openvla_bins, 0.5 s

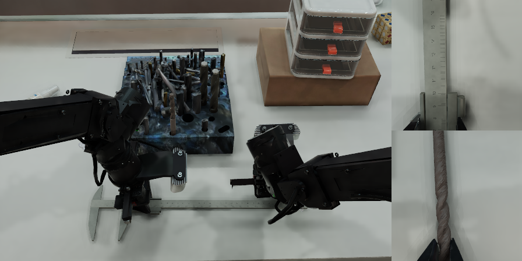R 146 88 859, 2 2 100, 100 -2 -2, 11. L -91 131 822, 29 65 71, 0 74 -68, 29. Camera 718, 1 -66 -75

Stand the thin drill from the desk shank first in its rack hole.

128 128 128 128 128 128 0 128 128 128 128 128 128 53
